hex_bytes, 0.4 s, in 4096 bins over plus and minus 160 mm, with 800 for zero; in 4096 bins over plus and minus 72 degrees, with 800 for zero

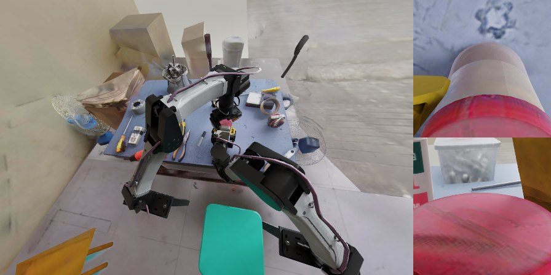R 32 517 334, 24 -1 97, 97 -1 -24, 57. L 34 484 342, 0 100 0, 90 0 43, 76. Camera 568, -10 87 48, 99 12 0

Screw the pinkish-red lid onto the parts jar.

8008008008008008008DE7FB7FB7FA800800800329
